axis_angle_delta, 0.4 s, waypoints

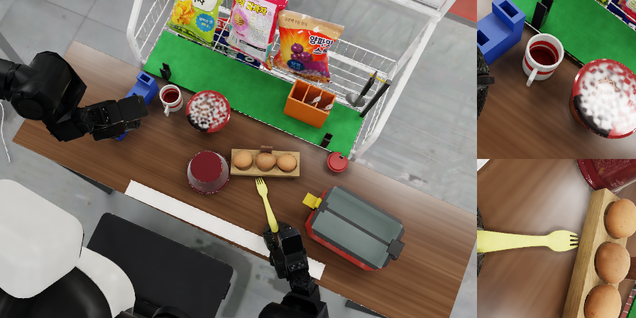R 316 -329 29, 53 44 -73, 64 -77 0, 21. L 419 96 170, 45 -11 -89, -74 -60 -30, 6. Camera 175 -279 1249, 22 9 -97, 39 -92 0

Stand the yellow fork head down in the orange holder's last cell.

right position: 0.0 0.0 0.0; gripper: 0.7
left position: 9.2 -1.9 -0.1; rotation: -0.64 -0.33 0.69 28.9; gripper: 0.0
